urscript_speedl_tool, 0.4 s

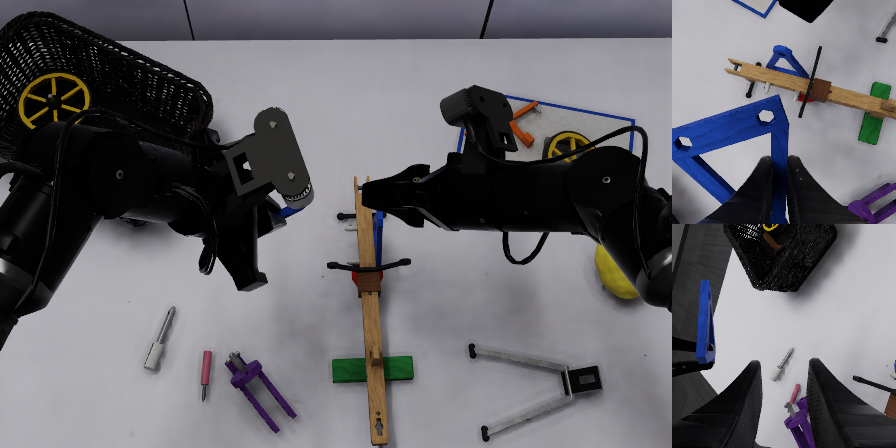R 44 698 338, -80 53 28, 59 74 32, 23. L -62 695 313, 42 87 27, 33 13 -94, 7. Camera 931, 0 92 40, 100 0 0

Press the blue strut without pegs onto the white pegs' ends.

speedl(in_tool([0.000, -0.041, 0.002, 0.17, -0.02, 0.14]), a=5) # right
rq_move(200) # right
speedl(in_tool([0.000, 0.000, 0.000, 0.00, 0.00, 0.00]), a=5) # left
rq_move(255) # left
